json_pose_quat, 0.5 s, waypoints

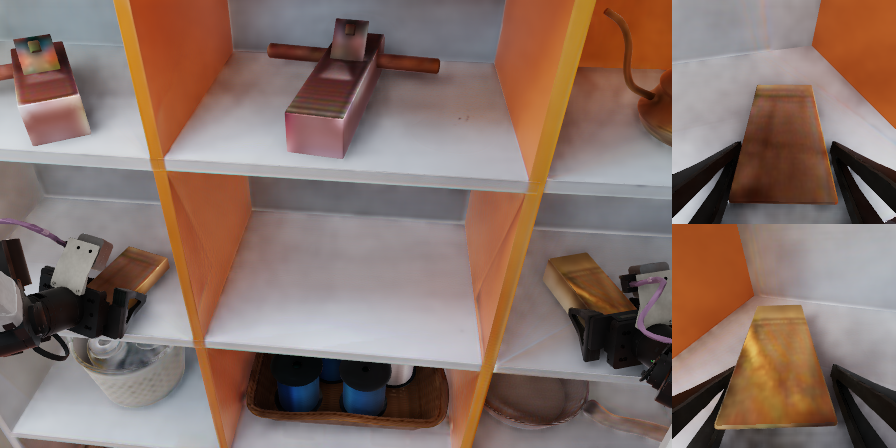R 443 -384 24, 90 28 -34, 29 -96 -1, 90. L 428 333 15, 83 -26 -50, -29 -96 1, 90. Camera -132 -48 617, 78 7 -62, 8 -100 0
{"right": {"position": [0.443, -0.384, 0.024], "rotation": [0.089, -0.810, -0.117, -0.567], "gripper": 0.090}, "left": {"position": [0.428, 0.333, 0.015], "rotation": [0.077, 0.858, -0.126, 0.493], "gripper": 0.090}}

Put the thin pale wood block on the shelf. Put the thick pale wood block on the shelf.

{"right": {"position": [0.447, -0.381, 0.026], "rotation": [0.089, -0.805, -0.117, -0.574], "gripper": 0.085}, "left": {"position": [0.427, 0.332, 0.015], "rotation": [0.083, 0.858, -0.130, 0.491], "gripper": 0.035}}
